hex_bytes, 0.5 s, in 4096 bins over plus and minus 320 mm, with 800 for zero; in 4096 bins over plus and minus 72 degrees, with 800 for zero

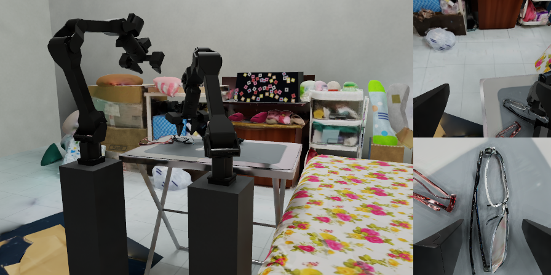R -88 252 1329, -21 95 23, 79 2 61, 57. L -231 2 1361, 33 62 71, 91 -1 -42, 86. Camera 294, 0 20 98, 100 0 0

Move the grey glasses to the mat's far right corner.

7F58058868008008005A1800800800800800800000
